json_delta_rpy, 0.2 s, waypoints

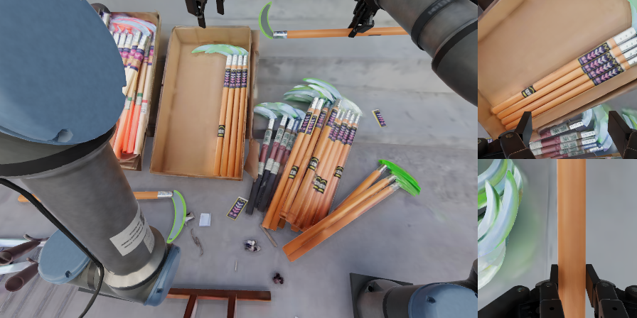R 849 -259 327, 27 15 -95, 95 12 29, 27. L 614 198 439, 10 0 -100, 87 -48 9, 73. Camera -22 16 738, 53 9 -84, 16 -99 0

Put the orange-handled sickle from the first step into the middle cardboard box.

{"right": {"position": {"x": -45.6, "y": 56.2, "z": 4.8}, "rotation": {"roll": 2.1, "pitch": -1.4, "yaw": -4.5}, "grip": 0.00}, "left": {"position": {"x": 24.4, "y": -23.1, "z": -5.5}, "rotation": {"roll": -4.5, "pitch": 0.6, "yaw": 5.0}, "grip": 0.78}}
